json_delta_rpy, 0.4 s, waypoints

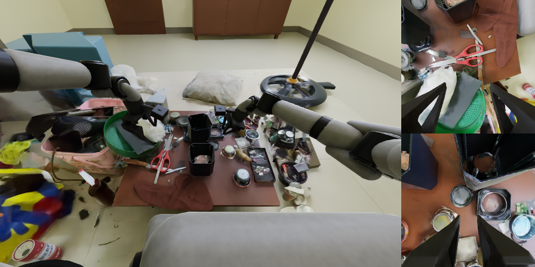R 564 -51 89, 2 47 -88, 100 6 6, 29. L 467 253 181, -6 -16 -99, -94 35 0, 75. Base. Camera 66 62 578, 70 0 -72, 0 -100 1

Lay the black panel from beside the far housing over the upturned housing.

{"right": {"position": {"x": 31.6, "y": 3.1, "z": -38.8}, "rotation": {"roll": 7.0, "pitch": -0.9, "yaw": -0.1}, "grip": 0.33}, "left": {"position": {"x": -0.1, "y": -0.3, "z": -0.1}, "rotation": {"roll": -0.1, "pitch": 0.0, "yaw": 0.1}, "grip": 0.85}}
